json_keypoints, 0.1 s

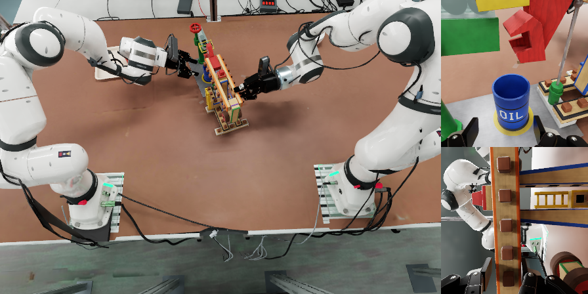R 320 -76 211, -29 96 0, -3 -1 -100, 41. L 575 91 71, 6 -86 -51, -100 -5 -2, 73. Camera -257 11 1030, 39 -1 -92, -5 -100 -1
{"right": {"points": [355.2, -191.0, 211.6, 321.2, -75.9, 241.6, 319.2, -76.7, 180.8]}, "left": {"points": [568.5, 193.9, 133.1, 529.0, 88.8, 70.5, 621.4, 93.6, 72.4]}}

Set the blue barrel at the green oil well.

{"right": {"points": [355.4, -191.0, 211.9, 321.2, -75.8, 241.4, 319.3, -76.7, 181.0]}, "left": {"points": [563.2, 201.0, 140.2, 522.5, 94.6, 80.7, 614.6, 98.7, 81.7]}}
